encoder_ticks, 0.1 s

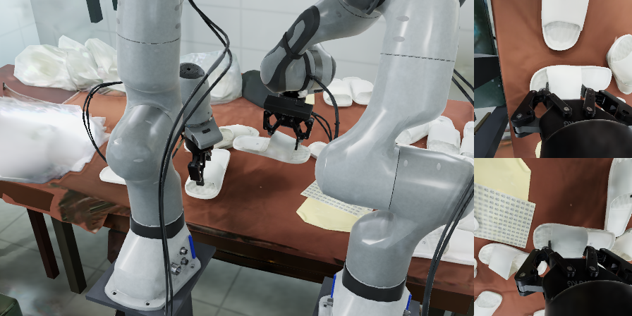R joints 2 20 30 -128 -9 146 36, 463 82 95, -1 9 -100, -5 99 9, 68. L joints -75 7 101 -169 90 190 18, 301 264 50, 21 3 -98, 97 12 21, 72. Camera -693 -231 792, 79 31 -53, 37 -93 -1
2073,2275,2389,595,1944,3715,2461,68,1189,2124,3196,119,3067,4208,2257,72

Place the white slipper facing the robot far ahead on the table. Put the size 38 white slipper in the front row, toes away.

2073,2275,2389,595,1944,3715,2461,28,1189,2138,3190,126,3084,4219,2232,31
